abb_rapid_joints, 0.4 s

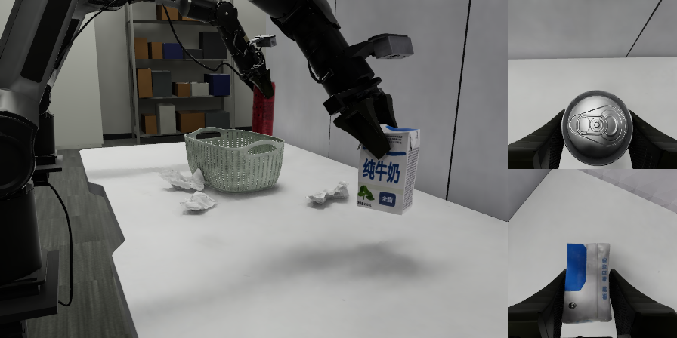R joints 17 118 -89 -43 64 94, 457 -306 146, 33 -52 -79, -85 -53 0, 40. L joints 0 118 -103 2 47 0, 540 320 171, 51 2 -86, 2 -100 -1, 56. Camera 81 -800 255, 35 91 -23, 93 -36 0
T_ROB_R: MoveAbsJ [17.3,118.0,-89.4,-42.6,64.0,94.1], vmax, fine, tool0;
T_ROB_R: g_MoveTo 40.3;
T_ROB_L: MoveAbsJ [-0.4,118.4,-103.0,2.1,46.6,-0.3], vmax, fine, tool0;
T_ROB_L: g_MoveTo 56.2;

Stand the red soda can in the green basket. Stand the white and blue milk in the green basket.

T_ROB_R: MoveAbsJ [17.2,115.7,-91.0,-41.9,65.9,92.0], vmax, fine, tool0;
T_ROB_R: g_MoveTo 0.0;
T_ROB_L: MoveAbsJ [-0.3,116.3,-106.4,1.7,49.7,0.0], vmax, fine, tool0;
T_ROB_L: g_MoveTo 15.5;
